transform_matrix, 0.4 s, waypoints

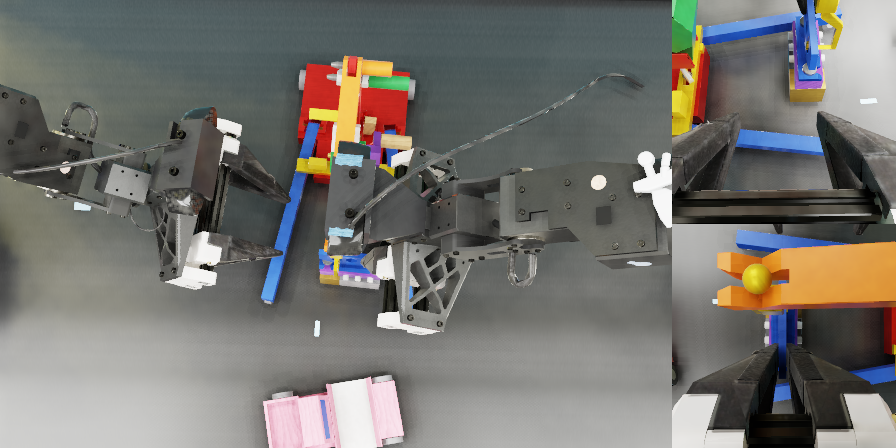R 18 -27 83, 3 51 -86, 100 -7 -1, 4. L 50 63 73, -8 -83 -55, -100 9 1, 50. Camera -149 -10 780, 27 2 -96, 3 -100 -1
right matrix: 0.067 0.997 0.027 0.018 0.857 -0.071 0.510 -0.027 0.510 -0.011 -0.860 0.083; gripper: 0.004
left matrix: -0.044 -0.996 -0.081 0.050 -0.550 0.092 -0.830 0.063 0.834 0.008 -0.552 0.073; gripper: 0.050

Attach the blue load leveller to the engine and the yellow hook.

right matrix: 0.071 0.997 0.030 0.016 0.858 -0.076 0.507 -0.027 0.508 -0.011 -0.861 0.081; gripper: 0.000
left matrix: -0.045 -0.996 -0.081 0.050 -0.549 0.092 -0.831 0.063 0.835 0.007 -0.551 0.073
